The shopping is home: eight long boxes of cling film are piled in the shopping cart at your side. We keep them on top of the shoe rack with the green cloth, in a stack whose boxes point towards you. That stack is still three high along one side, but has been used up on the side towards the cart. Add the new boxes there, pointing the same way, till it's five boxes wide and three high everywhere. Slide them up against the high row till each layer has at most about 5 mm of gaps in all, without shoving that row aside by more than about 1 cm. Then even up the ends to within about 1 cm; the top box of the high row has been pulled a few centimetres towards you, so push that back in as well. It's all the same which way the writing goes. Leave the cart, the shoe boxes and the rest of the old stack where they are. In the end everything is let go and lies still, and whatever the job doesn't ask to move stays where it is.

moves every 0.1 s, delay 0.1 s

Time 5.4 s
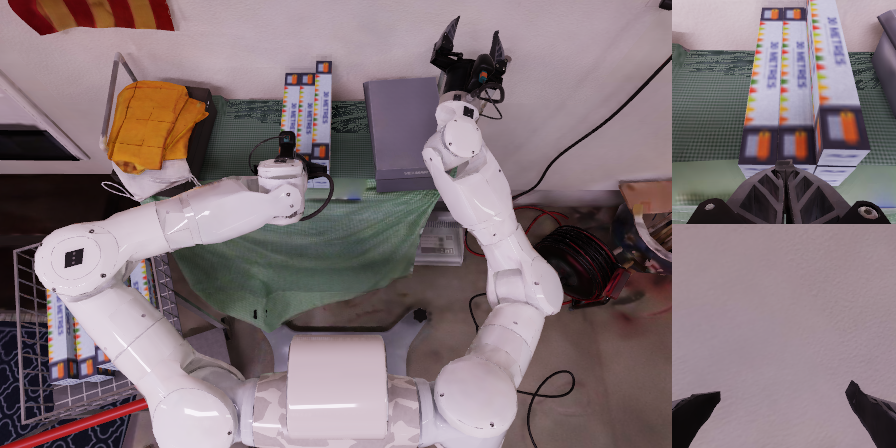C568 R574658420525484595593530480088e595701296 L482708372501574567600500498000e411651296

hold
hold
hold
L488502496501500500540
L475503492502500500540
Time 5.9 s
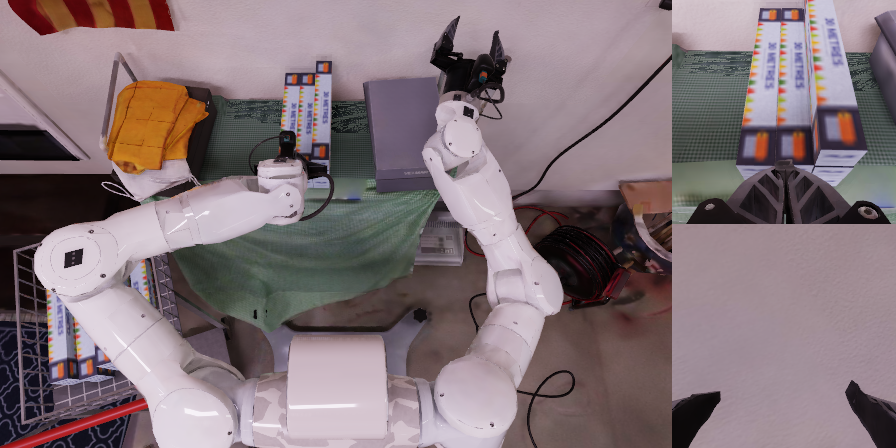C568 R574658420525484595593530480088e595701296 L481708371502574568600500497010e409652294

L466504490502499500540
L464503490502499500528
L464504489502499500515
L464504489502499499506
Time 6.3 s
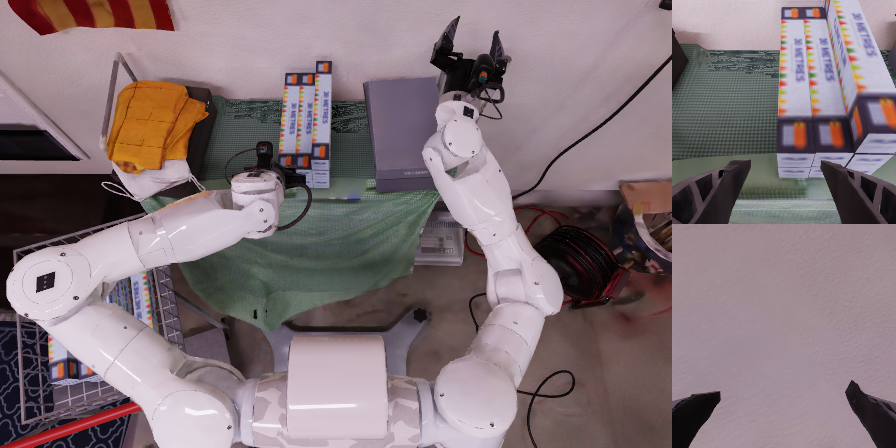C568 R574658420525484595593530480088e595701296 L468710367501572570600501498057e399656285

L464504489502499499500
L463503490502499500500
L464504489502499500500
L464504488502499499500
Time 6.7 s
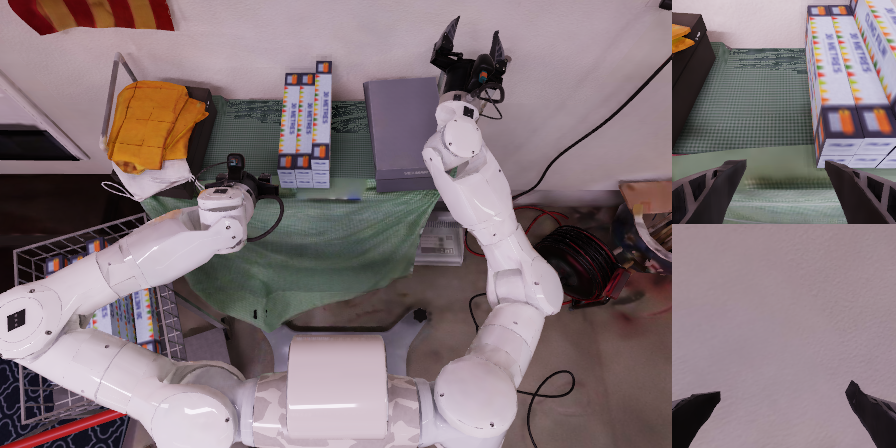C568 R574658420525484595593530480088e595701296 L454711363501569572600501497058e390663271

L464505487502499499500
L463505487502498499500
L464506486501497499500
L465506486500497499500
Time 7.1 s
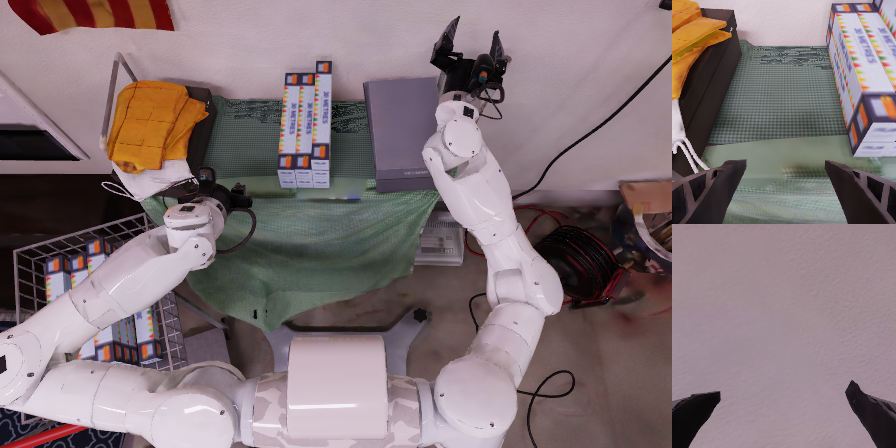C568 R574658420525484595593530480088e595701296 L442713359501568574600501498058e385670257

L466507485
L466507484500497499500
L466508483500496499500
L467508482499496499500
